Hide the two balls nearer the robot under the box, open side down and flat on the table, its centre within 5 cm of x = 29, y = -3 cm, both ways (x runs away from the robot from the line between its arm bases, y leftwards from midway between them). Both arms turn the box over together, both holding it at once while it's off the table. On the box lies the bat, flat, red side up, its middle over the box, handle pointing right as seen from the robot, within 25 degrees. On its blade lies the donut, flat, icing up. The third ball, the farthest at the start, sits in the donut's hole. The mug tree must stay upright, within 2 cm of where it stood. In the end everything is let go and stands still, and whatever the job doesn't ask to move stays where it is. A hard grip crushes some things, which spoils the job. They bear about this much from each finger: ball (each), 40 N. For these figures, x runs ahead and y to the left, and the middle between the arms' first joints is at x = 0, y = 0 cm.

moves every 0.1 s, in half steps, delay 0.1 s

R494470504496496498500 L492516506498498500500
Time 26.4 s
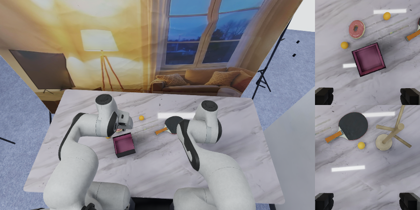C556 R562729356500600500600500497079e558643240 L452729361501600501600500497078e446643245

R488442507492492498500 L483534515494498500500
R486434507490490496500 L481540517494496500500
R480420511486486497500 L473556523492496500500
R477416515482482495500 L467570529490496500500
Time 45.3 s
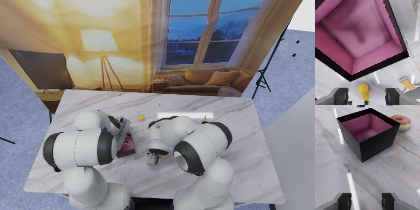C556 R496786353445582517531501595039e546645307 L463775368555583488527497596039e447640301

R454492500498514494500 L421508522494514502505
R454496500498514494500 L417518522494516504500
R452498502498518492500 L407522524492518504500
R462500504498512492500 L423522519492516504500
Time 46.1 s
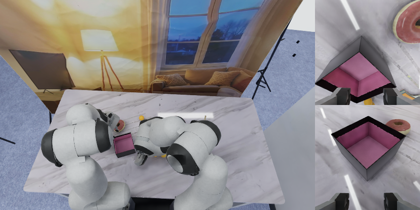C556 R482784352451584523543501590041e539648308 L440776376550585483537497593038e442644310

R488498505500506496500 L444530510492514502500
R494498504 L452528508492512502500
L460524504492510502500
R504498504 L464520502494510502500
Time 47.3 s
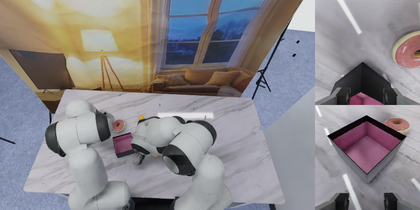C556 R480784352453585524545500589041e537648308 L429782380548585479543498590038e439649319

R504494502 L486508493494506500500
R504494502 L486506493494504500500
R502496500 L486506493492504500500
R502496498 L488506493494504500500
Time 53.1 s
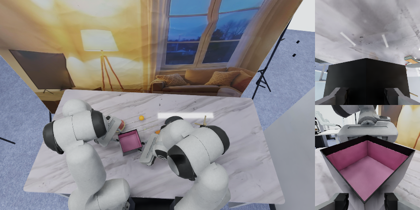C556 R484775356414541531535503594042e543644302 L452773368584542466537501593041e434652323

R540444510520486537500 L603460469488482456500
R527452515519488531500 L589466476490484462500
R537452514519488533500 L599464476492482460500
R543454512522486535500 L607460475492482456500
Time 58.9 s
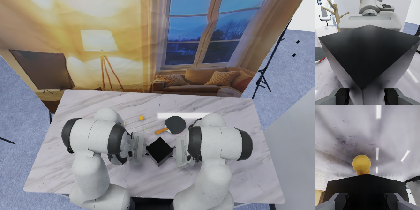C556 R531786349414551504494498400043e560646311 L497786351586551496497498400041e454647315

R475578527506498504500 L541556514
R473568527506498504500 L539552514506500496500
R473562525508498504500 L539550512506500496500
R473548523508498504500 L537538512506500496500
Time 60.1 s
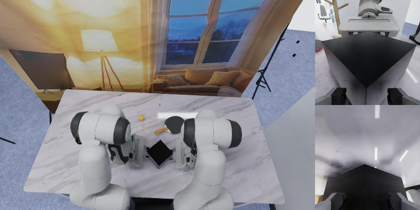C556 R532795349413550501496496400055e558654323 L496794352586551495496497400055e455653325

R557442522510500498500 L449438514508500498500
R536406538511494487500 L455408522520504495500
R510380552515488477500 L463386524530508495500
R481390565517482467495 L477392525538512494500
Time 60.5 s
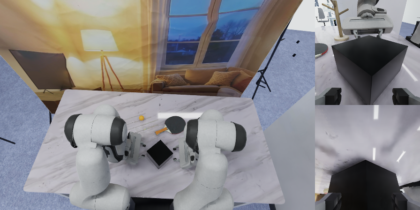C556 R537789350414550498500496400060e560651317 L490789354587550494493502400060e452650321

R461412572518478459495 L489406523542514494500
R459444560516482465500 L495434516536512494500
R461476566514480465500 L497450514536514492500
R469500577514480465500 L497458516538514492500
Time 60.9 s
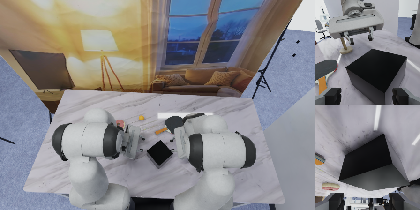C556 R531775358423563492511501401053e558642301 L489775359587549497486518403060e450643309

R484512581513482467500 L495464516536514492500
R480516597513480467500 L493460520538514492500
R477522605510480466500 L493456526540514492500
R479528603511482468500 L493456528538514492500
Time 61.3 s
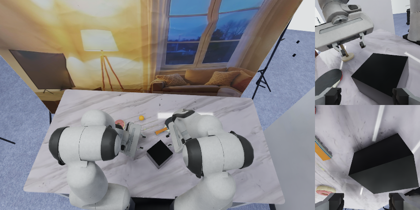C556 R526773366434574488522504402053e555641299 L489770361589546497480533408060e449642305

R475540611511480468500 L495454530538514492500
R473550615511478468500 L495452532540514492500
R475554613509480470500 L495456530538514492500
R483570613509480470500 L495456530538514492500
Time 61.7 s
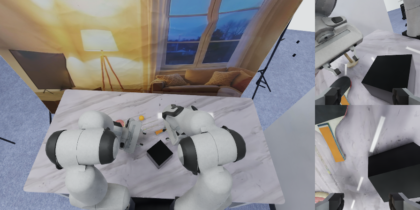C556 R522773376447583485533503405053e551644304 L490765364590544498475548416060e449641302

R489580607509482472500 L493460528536514492500
R496586598509484476500 L493464526532512493500
R500582588507486480500e466564592 L493468522528510493500
R503568574507490484500e477554575 L493476518522506495500
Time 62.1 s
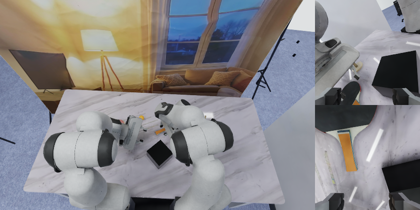C556 R519779386459590483542501409053e546649313 L490760367591542498471559425060e448640299

R505560564505494488500 L493480514520506495500
R507552558506496492500 L493482514518506495500
R510546552506496494500 L493482512518504495500
R510544550506496494500 L493482514516504495500
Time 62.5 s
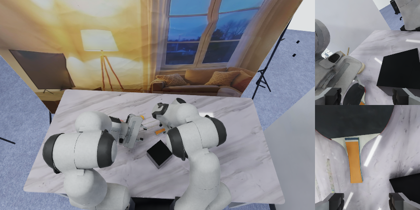C556 R519785391466592482545499411053e543653319 L491757369591541498469565430060e448640299

R510544548506498494500 L493484512516504497500
R508544548506498494500 L493484512516504497500
R508546548506498494500 L493484512514504495500
R508546546506496494500 L493486512514502495500
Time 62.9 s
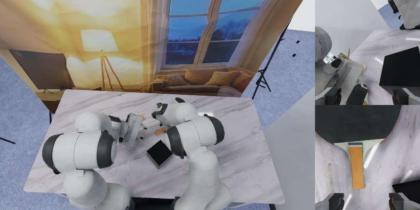C556 R519787393468593482547499412053e542655321 L491756369591541498468567433060e448640298

R506540542506498496500 L492488510512502495500
R506536538506498496500 L492490508510502498500
R506532536 L492492508510500498500
R503528534 L492492508510500498500
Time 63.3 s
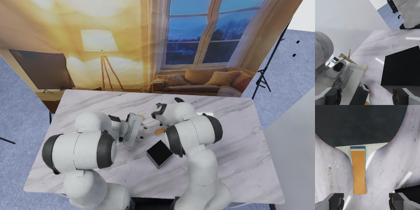C556 R520789394469593482548498412053e542656322 L491755370591541497468568434060e448640298

R503528534 L492492508510500498500
R503528532 L492492506508500498500
R503526528 L496494504
R503524518
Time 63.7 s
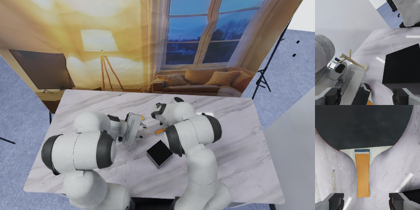C556 R520790397470594483547500412053e541657324 L490755371592540499468571437060e448640298

R504516510
R504506504
R502496500
R500490498
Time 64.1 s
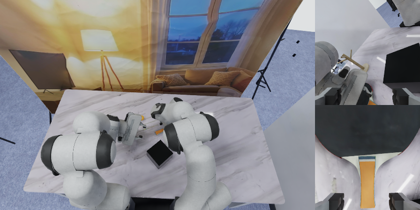C556 R520794399471594484547499412053e541660327 L489754371592540499468571437060e448639297

R500490496
R500490494
R500490494
R500490494
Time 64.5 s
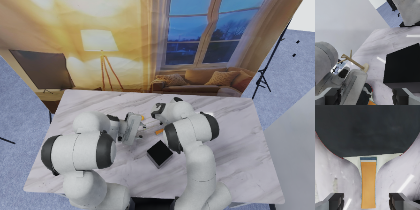C556 R520794399471594484548500412053e541660327 L489754371592540499468571437060e448639297

R500490494
R500492494
R500492492
R502494492
R502496490
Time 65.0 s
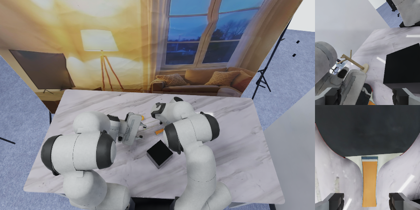C556 R520793400471594484548500412053e541660326 L490754371592540499468571437060e448639297

R502498490
R502500494
hold
hold
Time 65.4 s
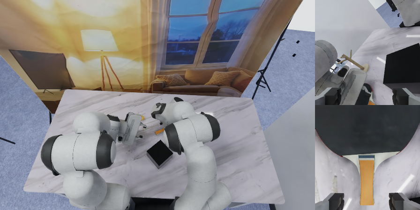C556 R520793398471594484548500412053e541659326 L490754371592540499468571438060e448639297

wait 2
R494518498
R490532496
R488536497
R488544499
R490548504
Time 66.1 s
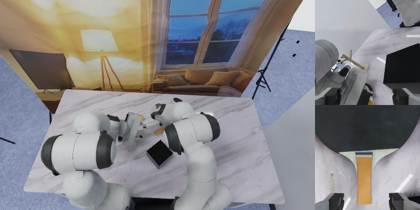C556 R519793397471594483549499413053e541659326 L490754371592540499468571437060e448639297

R492546508
R494548510
R493546512
R493546514502504502500
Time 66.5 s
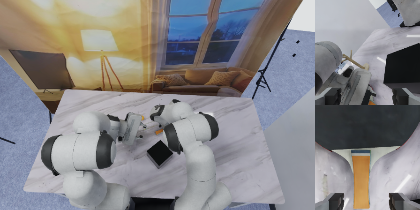C556 R519797395472594482550498413053e540661327 L490754371592540499469571437060e448639297

R493540516504504502500
R493540518504506502500
R493538520504506504500
R493538520504506504500
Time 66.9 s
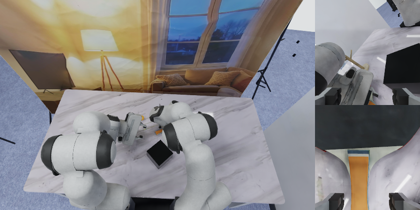C556 R518799395472594481550498413053e540662328 L490754371592540499469571437060e448639297

R495538520504506502500
R495536522504506502495
R495532522502506502495
R493530522502504502495
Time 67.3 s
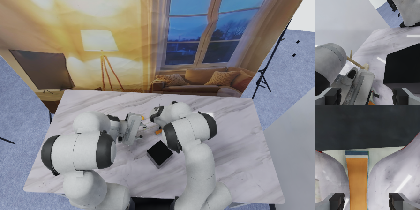C556 R519800394472594482550498413048e540662328 L490754371592540499469571437060e448639297

R493528522502504502495
R493528524504504502495
R495526522502504502495
R497522516502504502495
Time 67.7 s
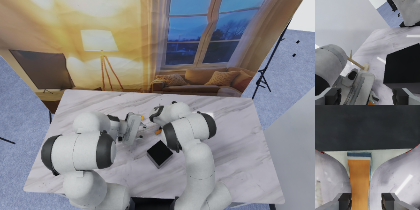C556 R518801395471594482549499413036e539663329 L490754371592540499469571437060e448639297

R500500500500500500500
R500500500500500500504
R504500492498500498511
R504500492
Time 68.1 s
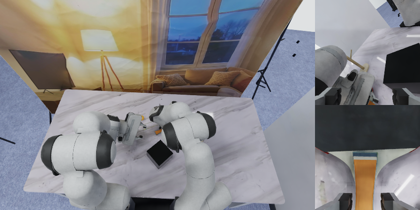C556 R517801396470594483549500413036e539664330 L490754371592540499469571437060e448639297

R504498494
R504498494
R504496494
R504496494
R504500496
R504504498500504498500
R504508498
R504512500500506498500
R502512502500508498500
R502512504500510500500
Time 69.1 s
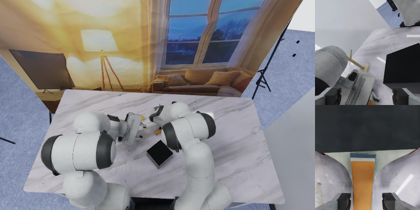C556 R518802396470594483548499412037e539664330 L490754371592540499469571437060e448639297

R500510504500508500500
R500508504500508500500
R500506504
R498504504
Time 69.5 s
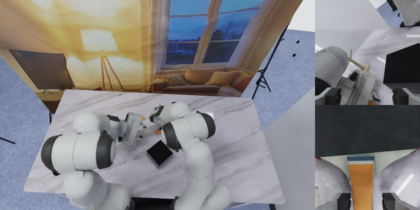C556 R518803396470594483547499412037e539664330 L490754371592540499469571437060e448639297

R498504504
R498504504
R498504504
R496502504
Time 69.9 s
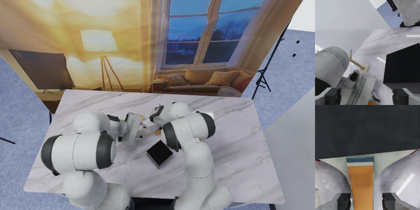C556 R518803396470594484545499411037e539665331 L490754371592540499469571437060e448639297

R496500502
R496500502
R496500502
hold
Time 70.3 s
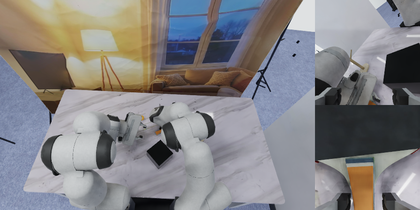C556 R518803396470594484544499410037e539665331 L490754371592540499469571437060e448639297

hold
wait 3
R500500500500498500495
R500500500500498500495
R500500500500498500495
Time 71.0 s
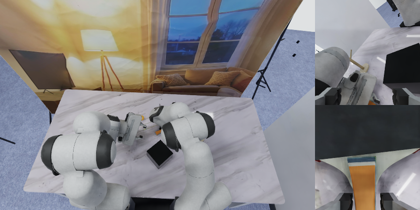C556 R518803396470594484545499410031e539665331 L490754371592540499469571437060e448639297

R502500500500498500495
R502500500500498500495
R502500500500498500495
R502500500500500500508
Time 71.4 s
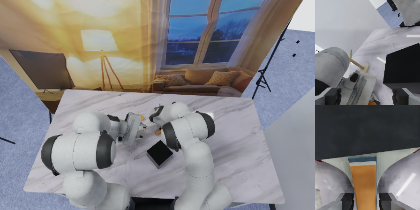C556 R518803397470594484545499410030e539665331 L490754371592540499469571437060e448639297

hold
hold
hold
R502500500500498500490 L500488508508504498500
L503476516518508497500
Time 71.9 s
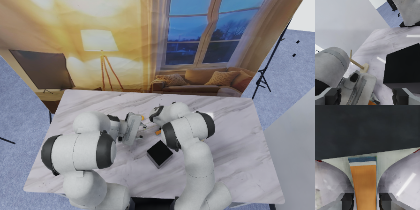C556 R518803397470594484545499410030e539665331 L490754371592540499469571437060e448639297

R502472500 L503460524530514495500
R504446502 L505448530540520492500
R504416502496502506490 L505438532546524490500
R504390498492506510490 L505432530548526490500
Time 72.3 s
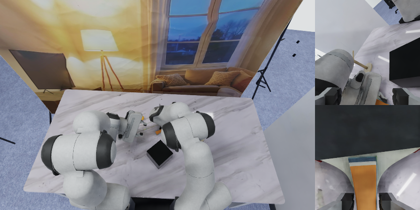C556 R518802397469594485544500410030e540664330 L490751374592538500467578447060e448639297

R502372494487512523490 L501432528550526492500
R499364488483518531490 L499430524550528492500
R495370486480522537490 L499430522550528494500
R491378484478526541490 L497430520548528494500
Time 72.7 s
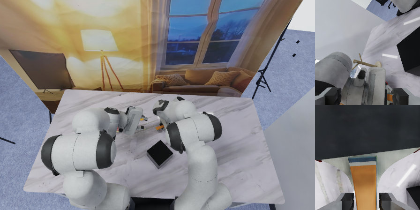C556 R518787399456588481539499408030e545658326 L492742381594534499467590472060e448639297

R487386485476526543490 L497430518548528494500
R483392485476526543490 L495430518548530494500
R481394487476526543490 L495430516550530496500
R479392487476526543490 L495430518550530496500
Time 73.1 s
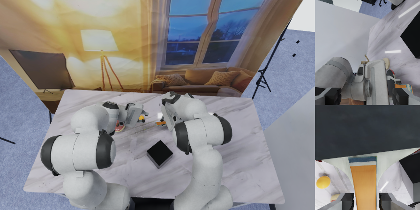C556 R518775398438576478529496404030e550654322 L493735386595531497469595493060e448639297

R479390487476526543490 L495432518550530496500
R479388487476526543490 L495432516550530496500
R481388487476526543490 L493434516548530496500
R483388487474526543490 L493436518548528496500
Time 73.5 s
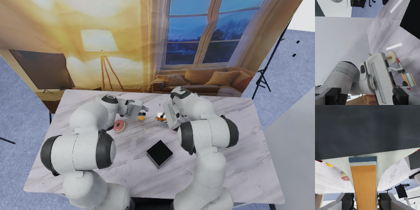C556 R516763399421558480519491402030e555653320 L494726390595529494472594519060e447639297

R483388485474526543490 L493438518548528496500
R483388483474526543490 L493440520548530496500
R483390481474524543490 L493442520548530496500
R485390475474524543490 L491442522548530496500
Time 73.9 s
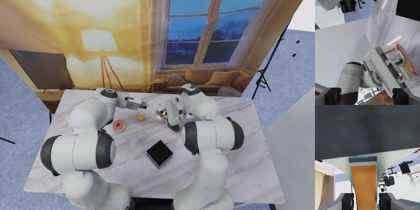C556 R514750401408536485509483402030e558651319 L495717395596528491478588542060e447639297

R485390473474524543490 L491446524548530496500
R487390471474524543490 L491448526548530498500
R487390469472524543490 L491450528548530498500
R487390469472524543490 L491450528548530498500
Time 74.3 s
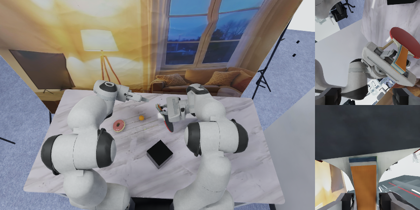C556 R513735402401511495502472404030e560649315 L496707399596527488487575565060e447640299

R487390469472524543490 L491452528546530498500
R487390467472524545490 L491452528546530498500
R489400466476522539490 L489462523538528498500
R490412464477518533490 L489472515530524501500
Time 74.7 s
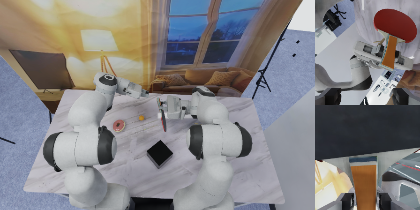C556 R512724403401492506497463407030e561647312 L497701404595527485495561579060e448640301

R492426464481512527490 L486482509522520501500
R494436464485510523490 L486488505518516503500
R495450466487506519490 L486492499512514503500
R497456468489506517490 L484494495510512504500
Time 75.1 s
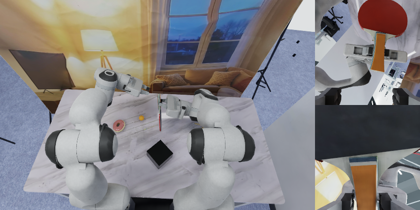C556 R511716402403480515495456410030e561645307 L497698406595528483500553585060e448641303

R497456470489504515490 L486496493506512504500
R495456470489504515490 L484498493506510504500
R495454470489504515490 L484498493506510504500
R495452468491504514490 L484498493506510504500
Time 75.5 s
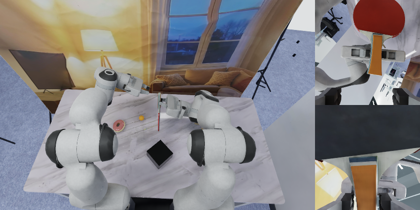C556 R511714402405476518495453412030e561644306 L497697406594528482501552585060e448641304

R495458468491504512490 L486498495504508504500
R497466468492502510490 L490498496
R497470468494500508490 L496500498
R497474468494500506490
